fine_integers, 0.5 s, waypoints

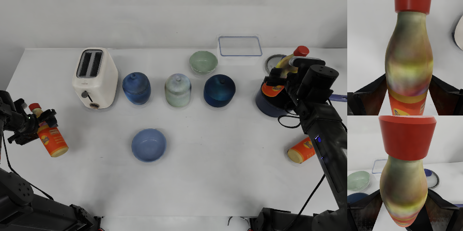R 475 -372 239, 90 -11 -42, -13 -99 -1, 65. L 316 477 95, 22 -2 -97, 55 -82 14, 64. Camera 49 1 758, 44 1 -90, 0 -100 -1
47489,-37165,23927,25888,-1754,16630,6532,31596,47688,9466,29031,9042,3206,6414

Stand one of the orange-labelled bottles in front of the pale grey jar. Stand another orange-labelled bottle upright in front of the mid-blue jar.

42447,-22638,22268,27452,2358,17071,4800,33851,35027,12537,27466,3930,11127,4838
